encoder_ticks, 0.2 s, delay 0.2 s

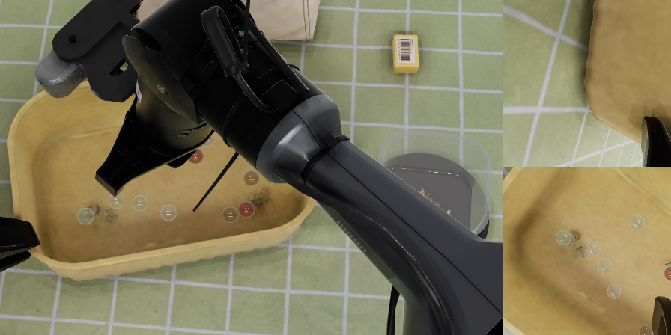R joints 44 134 -125 1 72 -8, 373 72 102, 15 19 -97, 78 -62 0, 2. L joints 8 102 -35 -83 52 52, 299 186 65, 40 -71 -58, 28 -50 82, 13. Camera 14 -15 865, 40 2 -91, 4 -100 -1
2553,3577,625,2057,2867,1952,2,2143,3209,1649,1104,2642,2645,13

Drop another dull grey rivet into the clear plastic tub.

2520,3504,761,2062,2823,1845,0,2143,3209,1649,1104,2642,2645,11
